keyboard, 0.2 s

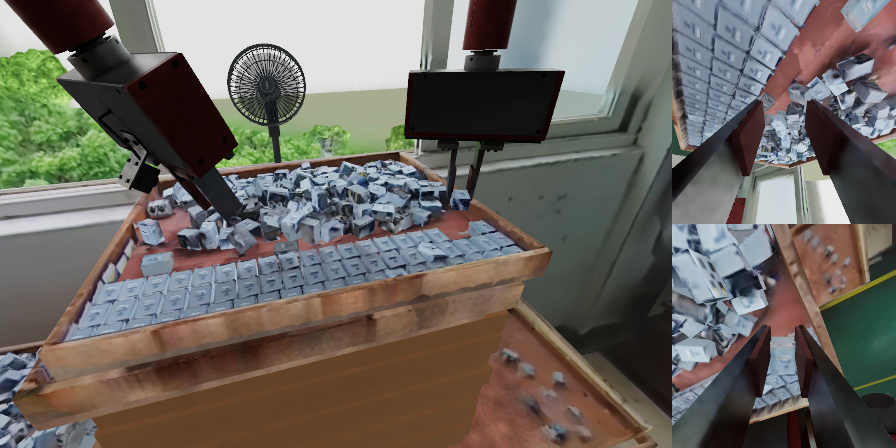R 166 176 407, 0 100 0, 97 0 -24, 19. L -133 144 314, 27 91 31, -77 1 64, 33. Base. Head -14 30. Camera 217, -1 49 87, 100 2 0

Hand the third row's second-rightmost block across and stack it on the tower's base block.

R> x19 L> d1 f1 x1
